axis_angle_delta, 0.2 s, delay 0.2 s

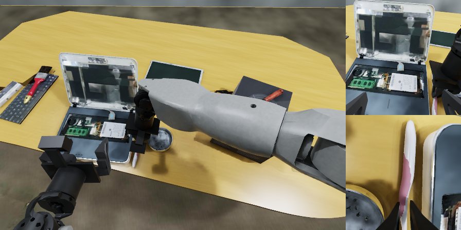R 517 211 19, -23 21 -95, 13 98 18, 12. L 439 314 191, 92 -2 -39, 0 -100 4, 89. Camera 274 111 627, 49 -2 -87, -1 -100 2

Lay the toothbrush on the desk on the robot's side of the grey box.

right position: 0.0 0.1 0.0; rotation: 1.00 0.00 0.00 0.5; gripper: 0.0
left position: 0.0 0.0 0.0
